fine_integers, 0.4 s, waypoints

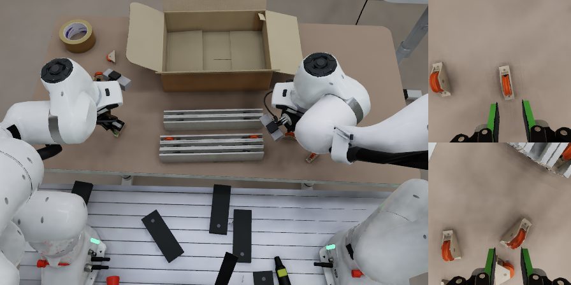R 321 -237 49, 5 -6 -100, 82 57 1, 33. L 307 308 57, 13 -8 -99, -44 -90 1, 31. Camera -196 -9 1026, 43 1 -90, 4 -100 0
32077,-23738,4917,14301,27173,-479,3261,30672,30820,5732,30075,-6998,2163,3104

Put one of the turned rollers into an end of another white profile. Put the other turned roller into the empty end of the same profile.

32022,-24157,4941,17547,26358,251,3210,30585,30903,5113,30517,-5785,1610,3212
